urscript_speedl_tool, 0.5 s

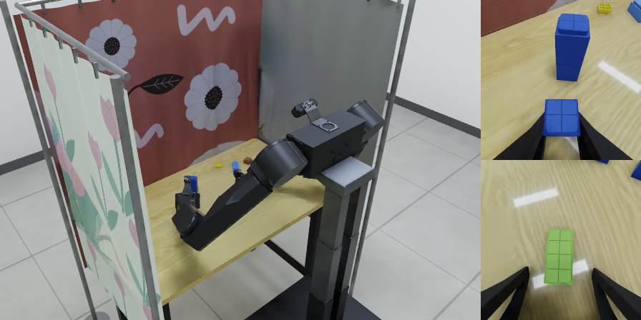R -9 1252 1547, -62 73 -29, -42 0 91, 69. L -219 1243 1515, 0 56 83, 100 -1 0, 31. Camera 1269, 0 56 83, 100 0 0

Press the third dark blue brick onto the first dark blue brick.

speedl(in_tool([0.005, 0.001, -0.008, 0.00, 0.01, 0.00]), a=5) # right
rq_move(62) # right
speedl(in_tool([0.000, 0.000, 0.000, 0.00, 0.00, 0.01]), a=5) # left
rq_move(255) # left
